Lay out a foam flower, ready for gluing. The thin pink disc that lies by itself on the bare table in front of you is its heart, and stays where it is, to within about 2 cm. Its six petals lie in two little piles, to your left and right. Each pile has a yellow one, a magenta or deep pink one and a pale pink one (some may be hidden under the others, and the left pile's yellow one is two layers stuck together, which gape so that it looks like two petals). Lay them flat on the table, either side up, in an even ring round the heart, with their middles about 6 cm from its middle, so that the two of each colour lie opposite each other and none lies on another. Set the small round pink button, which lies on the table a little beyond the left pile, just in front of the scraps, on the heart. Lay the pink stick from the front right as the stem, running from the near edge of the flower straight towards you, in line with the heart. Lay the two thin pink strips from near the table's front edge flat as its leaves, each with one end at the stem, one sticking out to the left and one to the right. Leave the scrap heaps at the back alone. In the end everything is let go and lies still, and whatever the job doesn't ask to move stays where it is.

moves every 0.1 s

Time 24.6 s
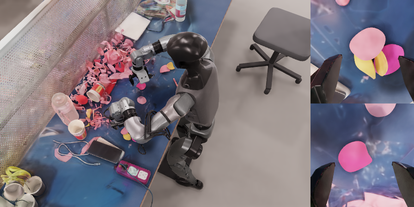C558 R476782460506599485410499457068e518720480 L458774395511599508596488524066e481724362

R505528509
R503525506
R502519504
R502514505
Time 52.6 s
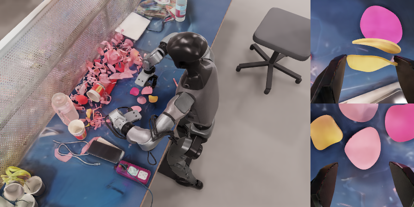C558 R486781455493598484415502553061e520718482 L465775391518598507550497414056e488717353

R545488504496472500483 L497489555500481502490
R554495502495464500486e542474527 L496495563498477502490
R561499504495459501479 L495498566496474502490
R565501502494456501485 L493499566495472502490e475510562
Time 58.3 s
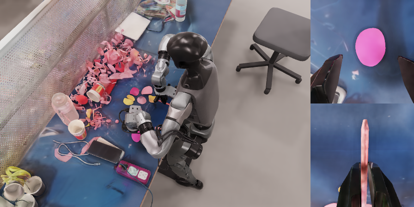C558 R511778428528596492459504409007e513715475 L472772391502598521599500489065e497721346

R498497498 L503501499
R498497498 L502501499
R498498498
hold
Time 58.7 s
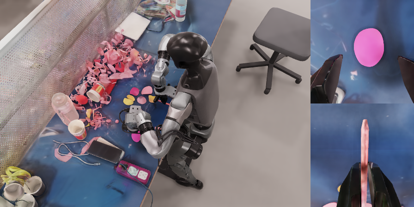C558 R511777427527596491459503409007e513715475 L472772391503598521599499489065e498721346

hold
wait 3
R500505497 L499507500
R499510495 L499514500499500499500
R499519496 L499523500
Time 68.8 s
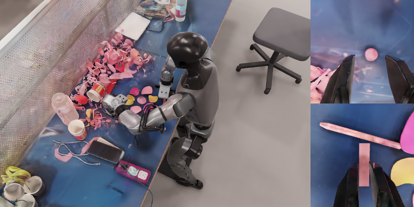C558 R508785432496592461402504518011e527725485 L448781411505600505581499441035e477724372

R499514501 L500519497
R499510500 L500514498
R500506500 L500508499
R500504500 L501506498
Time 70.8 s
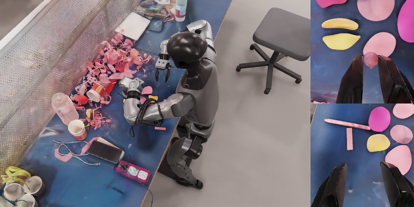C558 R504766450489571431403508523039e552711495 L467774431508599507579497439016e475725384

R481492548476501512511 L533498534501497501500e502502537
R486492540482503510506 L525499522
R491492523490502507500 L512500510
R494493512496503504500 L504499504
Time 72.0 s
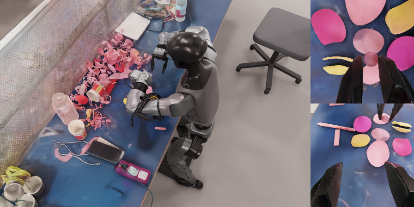C558 R498764463481549415403502523050e550719494 L477773441507599508581499442016e476726395

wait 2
L501508503501500499500
L502517505
L501525504
L498527502
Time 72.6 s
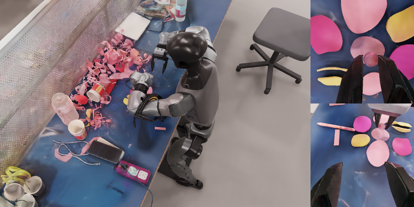C558 R498764464481550415403502523050e550719494 L478779443509599509581498442016e477729396

L497522500
L498516500
L498509500
L499506500
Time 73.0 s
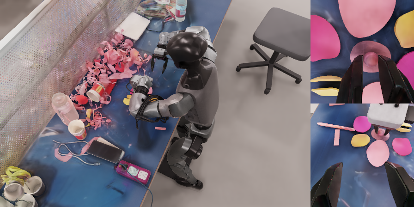C558 R498764464481550415403502523050e550719494 L478784443508599509581498442016e478732395

L499503499500500501514
L499503499500500500510
L500502498500500500505
L500502498
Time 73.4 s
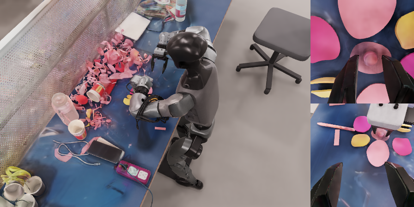C558 R498764464481550415403502523050e550719494 L478784443508599509581498441026e479732395

hold
hold
L499493500
L499485500
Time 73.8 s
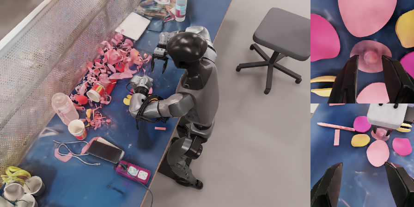C558 R498764464481550415403502523050e550719494 L478783443508599509581499442026e478732395

L501475498500502500500
L504469495500503499500
L513475482502513497500
L520484470503521495500
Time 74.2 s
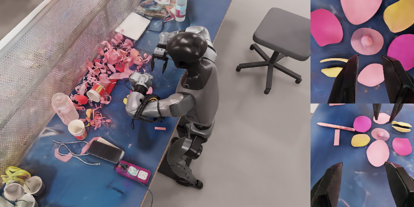C558 R498764464481550415403502523050e550719494 L478774438508599510577500436026e476726390

L530492457505533493500
L538496451506541492500
L542497446506546490500
L545497446506549489500
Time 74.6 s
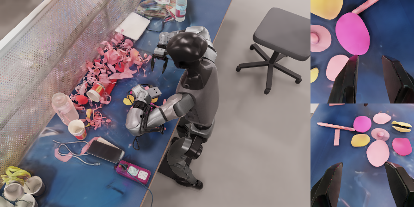C558 R498764464481550415403502523050e550719494 L489774419520598508542499409026e478722369

L542497449504546489500
L539498452503543490500
L530499463502533492500
L523499471500524493500
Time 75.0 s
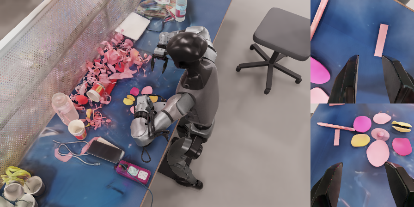C558 R498764464481550415403502523050e550719494 L500773404530595499497500400026e484716357

L514500485500513495500
L508500492499505497500
L505501496
L504501496
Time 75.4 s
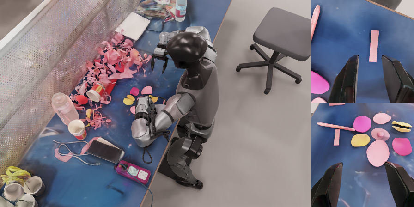C558 R498764464481550415403502523050e550719494 L502773402532595498489501401026e485715356

L504501496
L504501496
L503501497
L501500498
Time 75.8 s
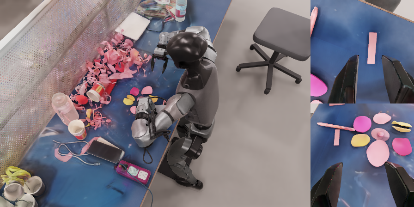C558 R498764464481550415403502523050e550719494 L503773401532595497489500401026e485715356

L501500499
hold
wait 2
L503507499500502499500
L504513497500503499500
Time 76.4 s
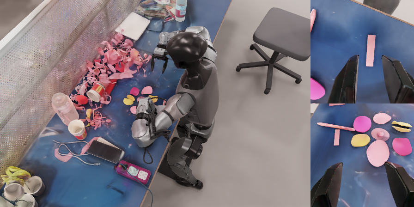C558 R498764464481550415403502523050e550719494 L504774401534594496489499401026e485716356

L502522497500503500500
L500526498
L499525500
L497522500
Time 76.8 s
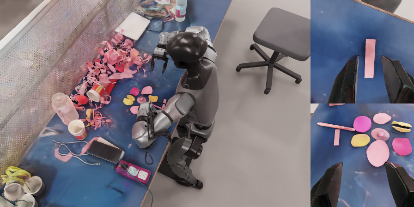C558 R498764464481550415403502523050e550719494 L505782400535594495487499401026e485720357

L497515501
L498510500
L499505500
L499504500
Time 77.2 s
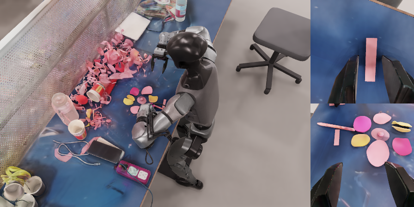C558 R498764464481550415403502523050e550719494 L504785400534594495487499401026e484722358

L499503501500500501481
L500503501500500500481
L499503498499501500491
L498502497
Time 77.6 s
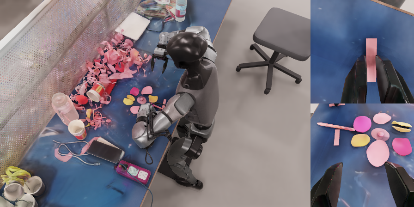C558 R498764464481550415403502523050e550719494 L505785401534594496486501401011e484722358

L498501497
L499501498
L498493498499499501504
L498484497
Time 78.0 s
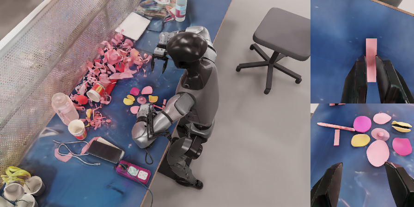C558 R498764464481550415403502523050e550719494 L504784400534594495487499401011e484721357

L499471502500497500500
L499464507501495500500
L499471516501483497500
L498482524501473495500
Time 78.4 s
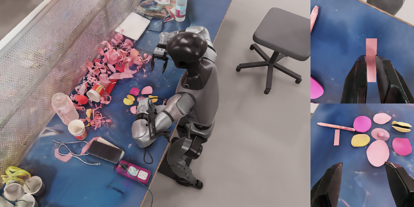C558 R498764464481550415403502523050e550719494 L503774402536593499499499400011e485716356

L496492532501461494500
L494496538502454494500
L493498538502452495500e497518507
L492500536502454495500e497523509
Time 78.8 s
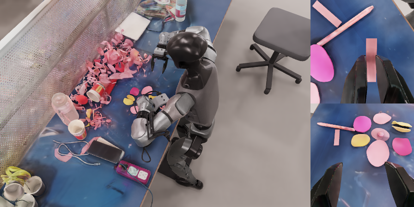C558 R498764464481550415403502523050e550719494 L502773415539590521550499413011e484720358

L491499528502464497500
L490498521502473500500
L493499511501485500500
L496499505501493501500
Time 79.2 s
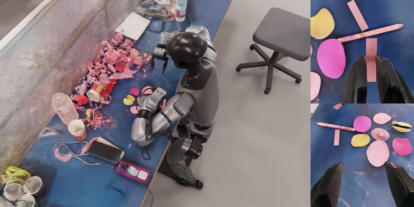C558 R498764464481550415403502523050e550719494 L500772421533588533573498432011e483725360

L496499502
L497499502
L497499502
L497499502
L498499502
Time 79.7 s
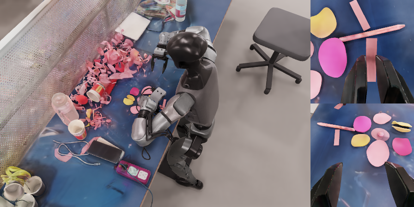C558 R498764464481550415403502523050e550719494 L499772421532588534574499433011e483725360

L498499501
hold
hold
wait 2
L501508502500503501500
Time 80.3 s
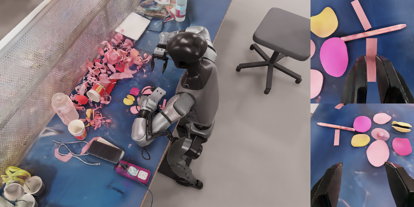C558 R498764464481550415403502523050e550719494 L499772421532589534574500433011e483725361

L502515504499505502500
L501523503499504502500
L500526500
L500523499
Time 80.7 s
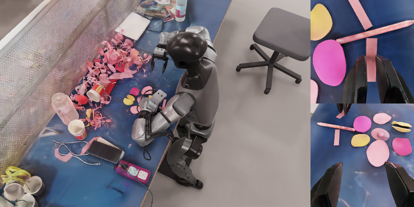C558 R498764464481550415403502523050e550719494 L500779422532589532571500430011e483728362

L500517500
L500509500
L500505500
L501502500500500500514
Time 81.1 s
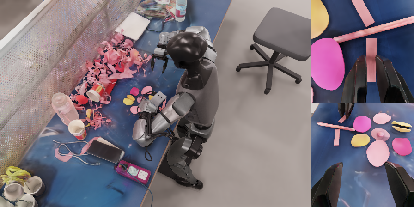C558 R498764464481550415403502523050e550719494 L499782422531589532571501430011e484729362

L501502500500500500509
L502502500
L502501500
hold
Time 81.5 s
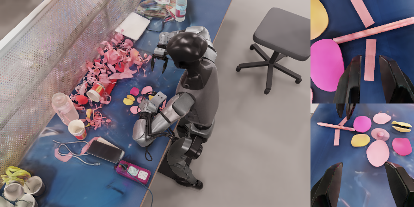C558 R498764464481550415403502523050e550719494 L500783422531589532571501430020e484730362

hold
L500492500
L501483500
L499466500
L499455498
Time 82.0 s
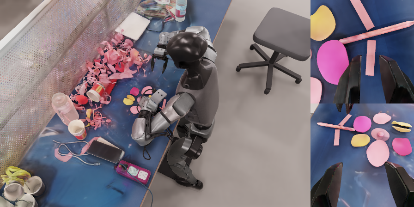C558 R498764464481550415403502523050e550719494 L499775423530590533571502430020e483726361

L487453493504498494504
L477456488508497490500
L460468486516495486513
L452477488522495484511
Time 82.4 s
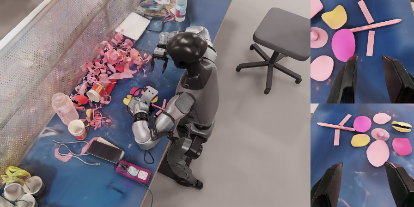C558 R498764464481550415403502523050e550719494 L490764416540582542575497434030e487717353

L444487486524494484517
L441489485524493486512
L451493485519493490511
L463495486514494493506
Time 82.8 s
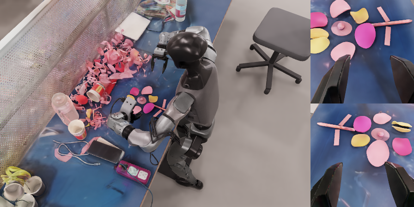C558 R498764464481550415403502523050e550719494 L473762411549561562579499439048e489722353

L479495491508496497500
L488495496504498499500
L494494500
L496494501
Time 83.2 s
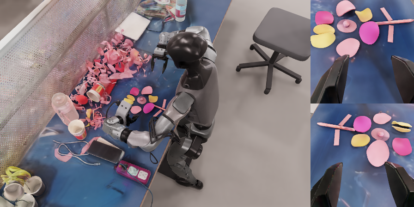C558 R498764464481550415403502523050e550719494 L470762409549557565580499440049e488725354

L497495501
L497495501
L497496501
L497497500
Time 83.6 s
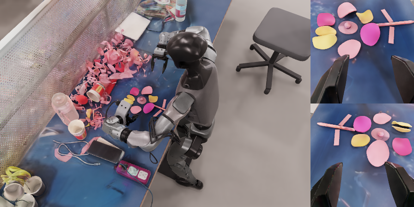C558 R498764464481550415403502523050e550719494 L470761410549556566580500441049e488725354

L498498500
hold
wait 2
R500501496502497499500
R502502492504493499500
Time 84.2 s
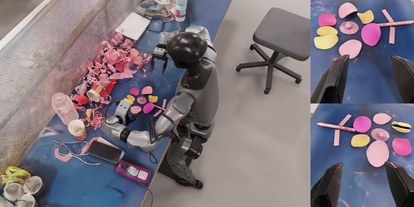C558 R498763463482550415402502522050e549719494 L469761410549556567581500441049e488724354

R505505483509485498500
R507508476512478498500
R510510468516471498500
R512513464519467499500
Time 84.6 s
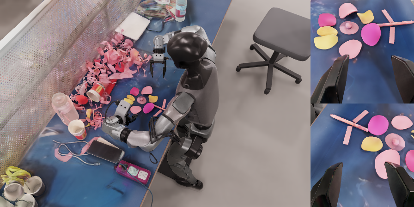C558 R501765455505562422400501495050e544718493 L469761410549556567581500441049e488724354

R515514460522463501488
R515515458523461504488
R516515457523460508484
R515516458523460510490
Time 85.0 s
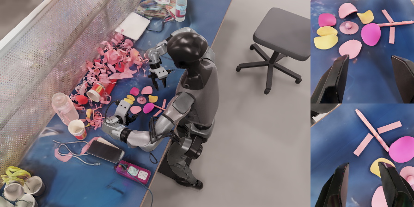C558 R507770440531580449414501449032e532718489 L469761410549556567581500441049e488724354

R514515462521463512491
R512514464518465514495e458494471
R511512471515470514500e464492471
R510512474512473513500
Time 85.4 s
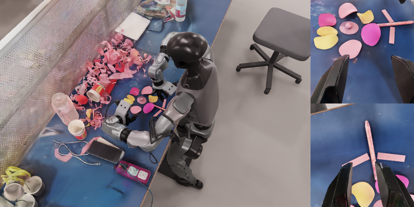C558 R511774428532593480443503418026e518716480 L469761410549556567581500441049e488724354

R507510482508481509500
R503506488505486508500
R500503495503493505500e492493490
R500502498502496503500e495493494
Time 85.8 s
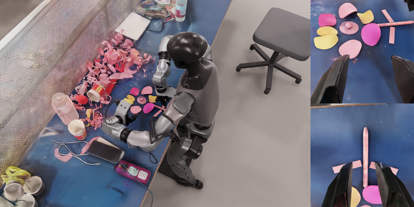C558 R512776425527596490455503411026e513716474 L469761410549556567581500441049e488724354

R501501499
R503501498
R502500498
R502500498
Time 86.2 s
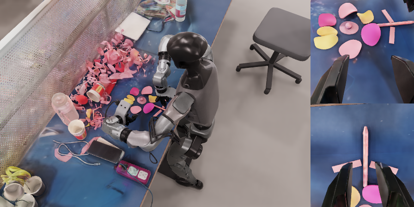C558 R512777425526596491456504411026e512715474 L469761410549556567581500441049e488724354

hold
hold
hold
hold
R500504499497499496500
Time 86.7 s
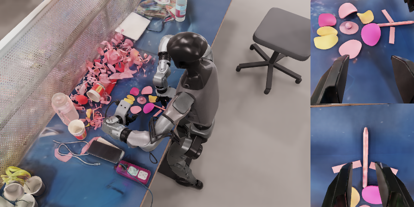C558 R513777425527596491457504410026e512716473 L469761410549556567581500441049e488724354

R499507498495499491500
R499517497494499490500
R499524497495500491500
R499526499497500494500
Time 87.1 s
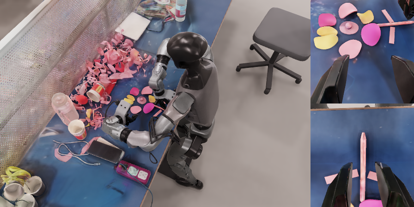C558 R513782423538591485458503410026e513720472 L469761410549556567581500441049e488724354

R498525502
R498518503
R498513503
R499507502
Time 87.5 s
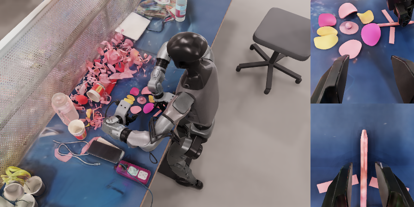C558 R513788423539591485457503410026e513723471 L469761410549556567581500441049e488724354

R499504501
R500502501501500501475
R500502501501500501475
R500502501500500500489
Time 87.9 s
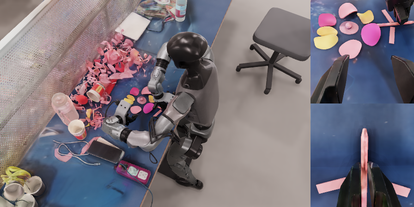C558 R513788423539591485457503410007e513723471 L469761410549556567581500441049e488724354

R500502500500499500494
R500501501500500500494
R500501501501500500494
R501501500
R503501499
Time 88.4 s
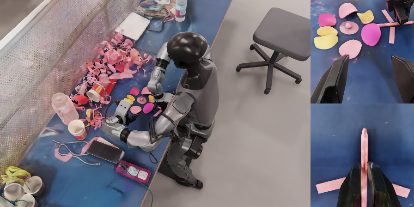C558 R513788423539591485458503409007e513723471 L469761410549556567581500441049e488724354

R505501498
R507501497
R507501497
R506501498
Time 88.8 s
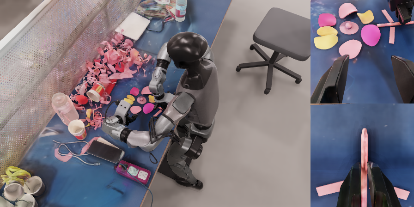C558 R514788423538591485457503410007e513723471 L469761410549556567581500441049e488724354

R505501498
R505501499
R504501499
R504501499
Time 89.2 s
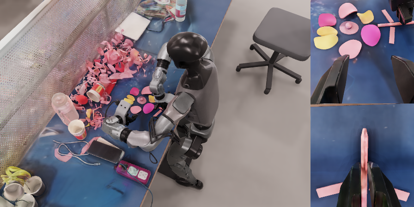C558 R514788423538591485457503410007e513724471 L469761410549556567581500441049e488724354

R503501499
R503501500
R503501500
R503501500
R503501500
R503501500
R503501499499500499514
R503501499499500499513
R503501499500500500509
hold
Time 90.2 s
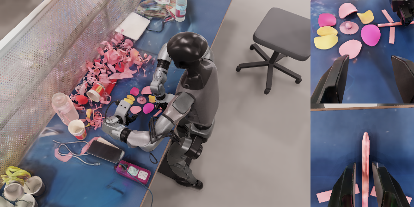C558 R516789422539591485457503410018e513724471 L469761410549556567581500441049e488724354

hold
hold
R499489500
R499480500
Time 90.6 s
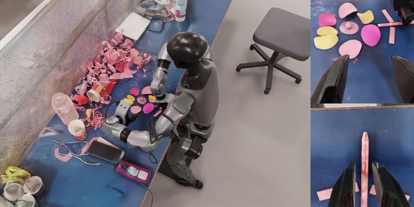C558 R515788422538591485458503409018e513724471 L469761410549556567581500441049e488724354

R499463500
R501452500499502498500
R500449507497508495506
R499451513495514492506
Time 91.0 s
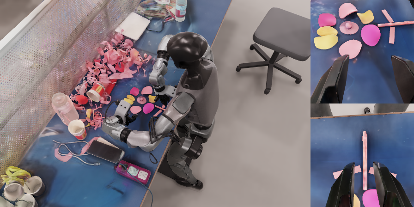C558 R514772425538591483453503412022e514715476 L469761410549556567581500441049e488724354

R495467523492524489514e523479530
R492480529490529488511e531487531
R490492536486535487517
R487496540483539488512
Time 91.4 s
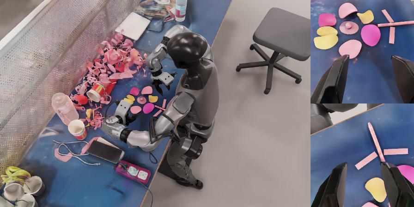C558 R511766436540582458424504435042e526711487 L469761410549556567581500441049e488724354

R484496543481542491511
R482495545480543493506
R481494544480542496500
R479494544480541499500
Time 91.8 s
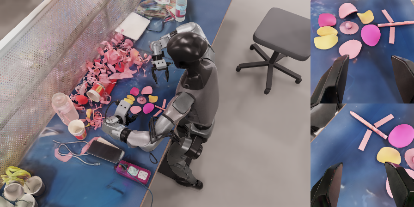C558 R506766451517566427402505481050e541713494 L469761410549556567581500441049e488724354

R481494540482537502500
R482494537484534503500
R486493528489525504500
R488493522492518504500
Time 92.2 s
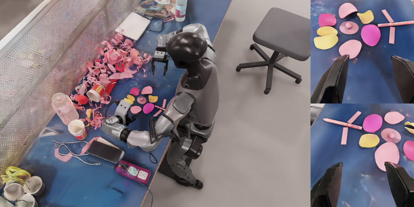C558 R500765460489553416401504516050e547716494 L469761410549556567581500441049e488724354

R493494513496510503500
R495496508498506501500
R498497504499503501500
R498497504499503501500
